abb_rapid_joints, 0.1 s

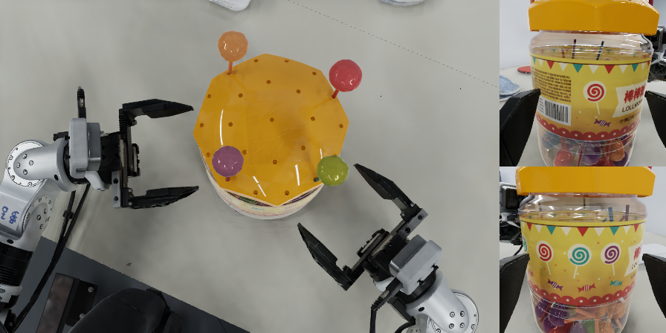R joints -16 -29 -1 8 42 -11 70, 271 -93 131, 36 91 21, 93 -37 0, 82. L joints -10 22 6 -5 -32 -4 -65, 264 76 128, 44 -87 20, -89 -45 1, 82. Camera 152 -45 829, 17 7 -98, 38 -93 0
T_ROB_R: MoveAbsJ [-15.6,-29.4,-0.8,8.5,41.6,-10.5,70.3], vmax, fine, tool0;
T_ROB_R: g_MoveTo 81.8;
T_ROB_L: MoveAbsJ [-10.1,22.3,6.1,-5.0,-31.9,-3.6,-64.8], vmax, fine, tool0;
T_ROB_L: g_MoveTo 81.8;

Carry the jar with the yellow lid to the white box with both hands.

T_ROB_R: MoveAbsJ [-16.6,-27.5,2.4,6.6,38.4,-9.6,66.6], vmax, fine, tool0;
T_ROB_L: MoveAbsJ [-11.6,19.8,2.2,-5.3,-28.3,-3.3,-62.0], vmax, fine, tool0;
